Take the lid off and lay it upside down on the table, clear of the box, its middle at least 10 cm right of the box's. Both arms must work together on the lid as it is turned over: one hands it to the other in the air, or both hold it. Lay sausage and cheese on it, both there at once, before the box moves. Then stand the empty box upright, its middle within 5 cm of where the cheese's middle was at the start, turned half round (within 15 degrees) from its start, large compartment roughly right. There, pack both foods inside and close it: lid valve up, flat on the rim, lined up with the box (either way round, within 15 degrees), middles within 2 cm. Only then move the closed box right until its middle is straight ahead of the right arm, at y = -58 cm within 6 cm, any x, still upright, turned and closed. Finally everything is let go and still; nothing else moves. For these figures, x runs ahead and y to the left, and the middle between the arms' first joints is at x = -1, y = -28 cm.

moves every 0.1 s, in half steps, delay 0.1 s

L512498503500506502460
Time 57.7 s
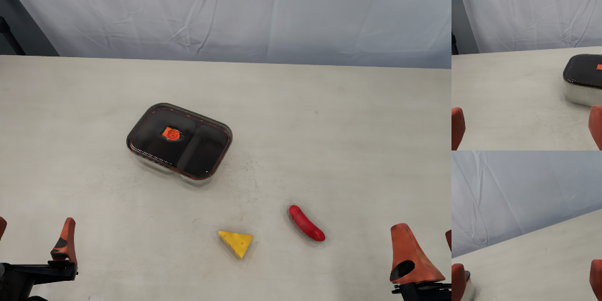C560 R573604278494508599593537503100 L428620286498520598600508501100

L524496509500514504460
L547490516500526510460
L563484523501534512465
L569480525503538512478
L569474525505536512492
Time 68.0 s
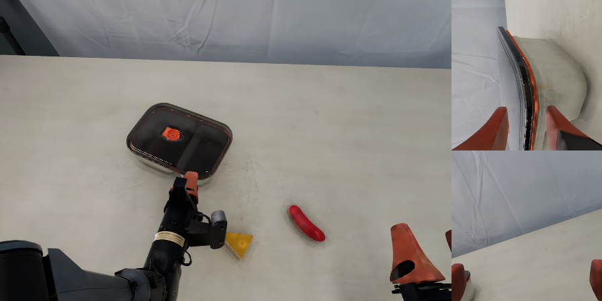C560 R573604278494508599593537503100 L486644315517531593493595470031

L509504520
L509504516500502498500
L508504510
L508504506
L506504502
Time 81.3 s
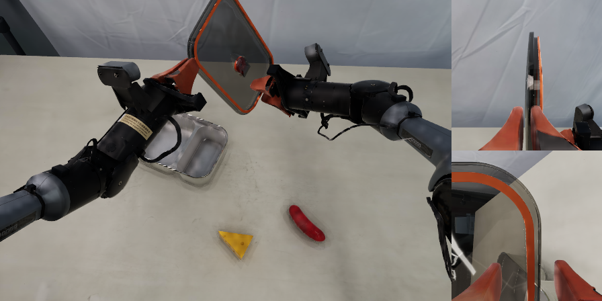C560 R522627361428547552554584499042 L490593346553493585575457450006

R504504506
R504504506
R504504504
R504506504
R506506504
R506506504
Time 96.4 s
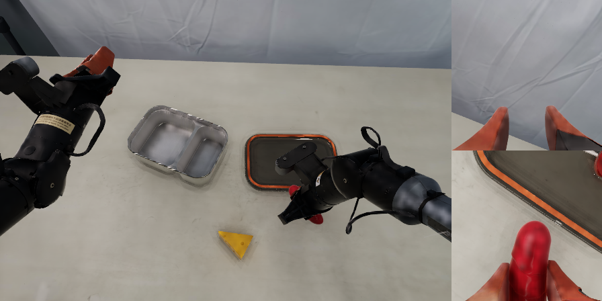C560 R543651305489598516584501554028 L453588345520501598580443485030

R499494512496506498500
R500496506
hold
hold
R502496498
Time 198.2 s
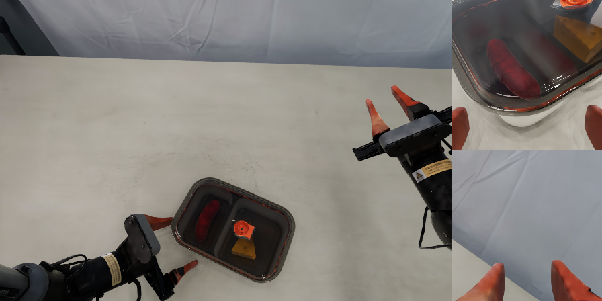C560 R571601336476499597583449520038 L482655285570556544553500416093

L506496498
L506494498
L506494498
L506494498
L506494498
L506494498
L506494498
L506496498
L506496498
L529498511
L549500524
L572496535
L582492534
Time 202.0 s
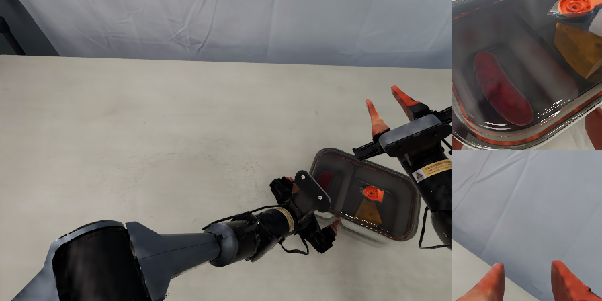C560 R571601336476499597583449520038 L554656305570557543553499415094

L530484503506504496500
L528484503506504496500
L524484499504504498500
L518484499504504498500
L514484497504504498500
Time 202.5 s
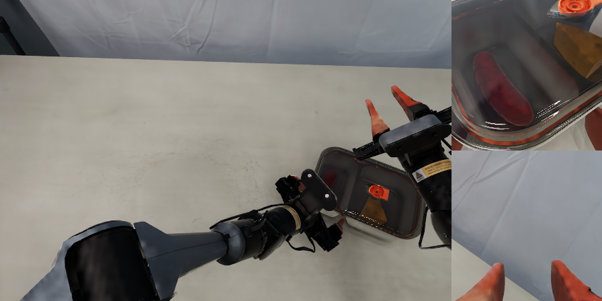C560 R571601336476499597583449520038 L557656306570557543553499415094

L514484497506502498500
L514484499506504498500
L514484499506504498500
L514482499506504496500
L514482499506504496500
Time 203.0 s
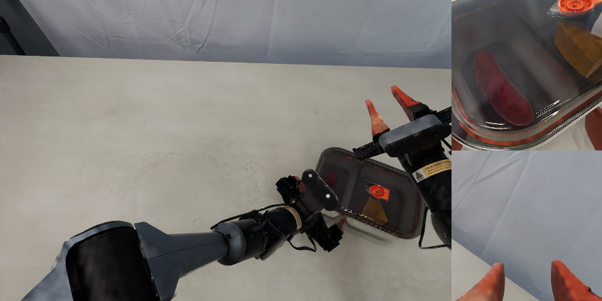C560 R571601336476499597583449520038 L557657306570557543553499415094

L514484499504504496500
L514482499506502496500
L512482499506502496500
L512484499506504498500
L512482499506504496500
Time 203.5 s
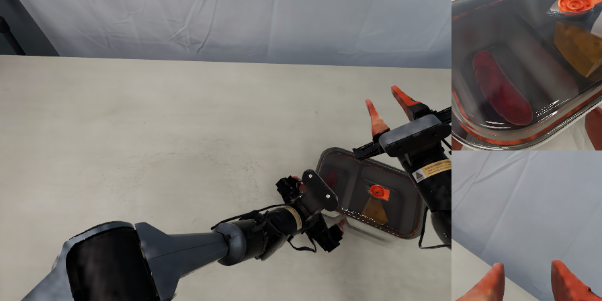C560 R571601336476499597583449520038 L557657306570557543553499415094

L512482499506504496500
L506480496506504496500
L498476492506502496500
L489472486506502496500
L487464487506502496500
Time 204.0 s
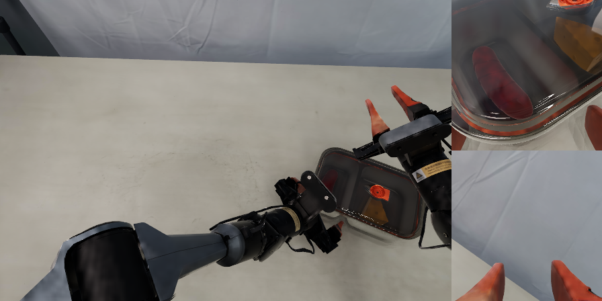C560 R571601336476499597583449520038 L556657305569558542553499415094

L491462488506504494500
L494464490506504494500
L496466492506502494500
L496468492508502494500
L496466492508502494500
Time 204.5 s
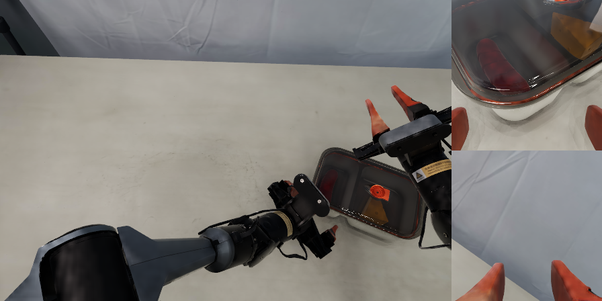C560 R571601336476499597583449520038 L552655302569559542552499415094

L496466492508502494500
L500468494506502494500
L506472498506502496500
L508474500506502496500
L510476500506504496500
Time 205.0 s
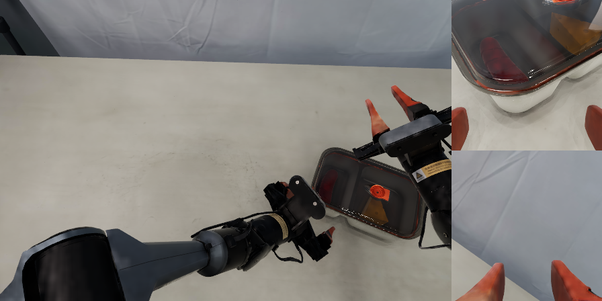C560 R571601336476499597583449520038 L550654301570558542553499415094

L510476500506504496500
L510476500506504496500
L510476500506502496500
L508476500506502496500
L510476500506504496500
L510476500506504496500
L510478500506504496500
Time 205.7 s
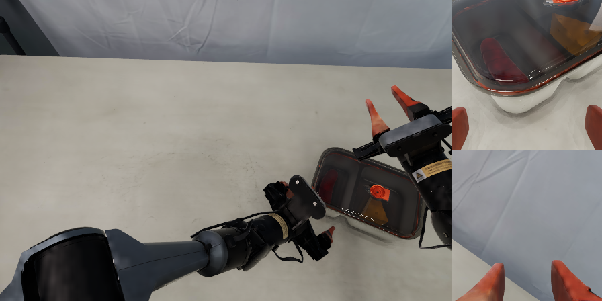C560 R571601336476499597583449520038 L550653301570558542553499415094

L510478500506504496500
L510478500506502496500
L508478500506502496500
L508478500506504496500
L510478500506504496500
L508478500506502496500
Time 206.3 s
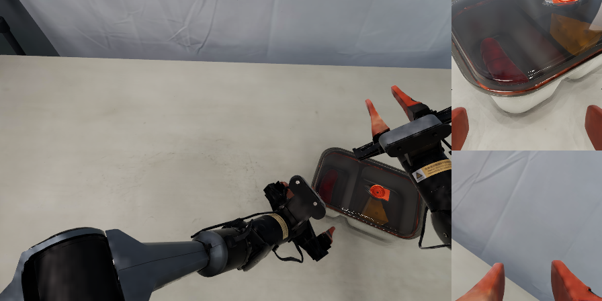C560 R571601336476499597583449520038 L550653301570558542553499415094

L508478500506502496500
L510478500506504496500
L510478500506504496500
L510478500506504496500
L508478500506502496500
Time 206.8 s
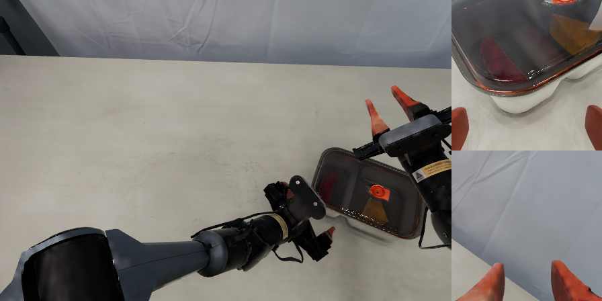C560 R571601336476499597583449520038 L550653301570558542553499415094

L508478500506502496500
L508478500506502496500
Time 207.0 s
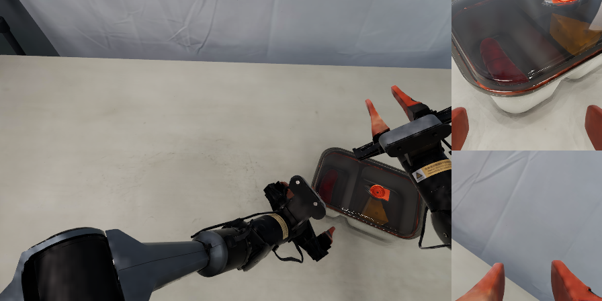C560 R571601336476499597583449520038 L550653301570558542553499415094

done
